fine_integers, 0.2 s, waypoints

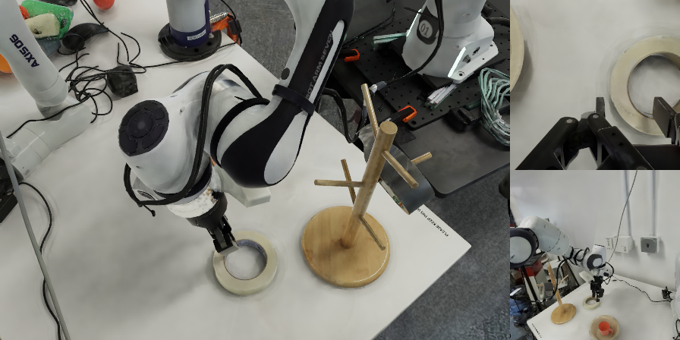R 625 187 65, -25 2 -97, 11 99 0, 51. Camera 761 551 823, -26 -50 -83, -88 47 0
62501,18730,6499,-1538,-28833,-132,5086

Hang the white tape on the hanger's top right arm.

61038,18866,1492,-1612,-28904,-361,5125
